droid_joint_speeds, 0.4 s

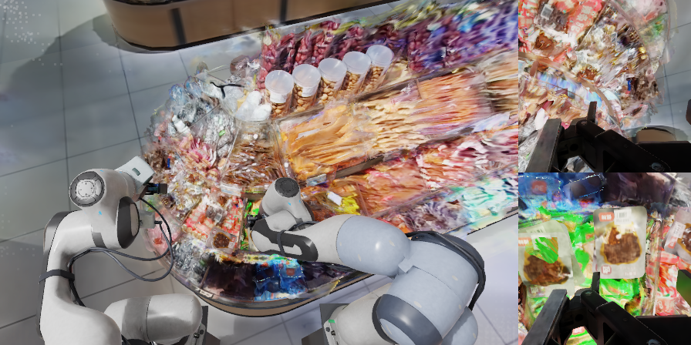R joints 23 -12 21 -153 20 151 22, 321 8 1055, 5 19 -98, -10 98 19, 76. L joints 4 -62 6 -158 2 126 8, 353 361 1298, 49 1 -87, 0 100 1, 88. Camera -111 35 2120, 53 -2 -85, -2 -100 1

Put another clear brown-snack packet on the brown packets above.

[0.02, 0.18, -0.01, -0.03, 0.05, 0.21, -0.09, 0.13, 0.00, 0.00, 0.00, 0.00, 0.00, 0.00, 0.00, 0.00]
